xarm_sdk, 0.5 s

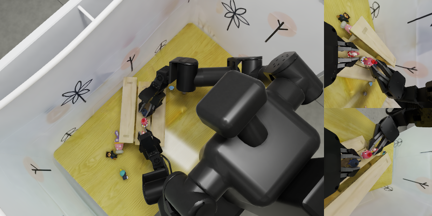R 338 94 143, -8 70 -71, 99 10 0, 28. L 273 167 128, 74 -26 -61, -33 -94 1, 21. Camera 101 225 1349, 16 -16 -98, -72 -69 0
right.set_servo_cartesian([338.4, 94.2, 143.2, -179.8, -44.9, 95.9])
right.set_gripper_position(227)
left.set_servo_cartesian([273.4, 166.5, 128.2, 179.3, -52.1, -18.6])
left.set_gripper_position(171)

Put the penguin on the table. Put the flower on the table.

right.set_servo_cartesian([338.0, 94.1, 152.3, -179.6, -44.9, 95.7])
right.set_gripper_position(197)
left.set_servo_cartesian([273.2, 166.2, 137.5, 179.3, -52.1, -18.6])
left.set_gripper_position(144)
